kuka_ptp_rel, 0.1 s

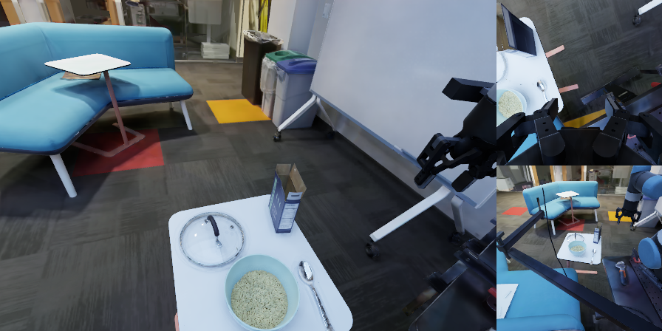R joints -176 -109 141 -128 -93 36, 308 144 304, 11 -5 -99, -52 -85 -1, 66. Camera 228 639 543, 65 -49 -59, -53 -84 11

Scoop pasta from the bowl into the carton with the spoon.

PTP_REL {A1 4.33, A2 6.83, A3 0.18, A4 -7.47, A5 -1.33, A6 2.56}
GRIP(54.1)
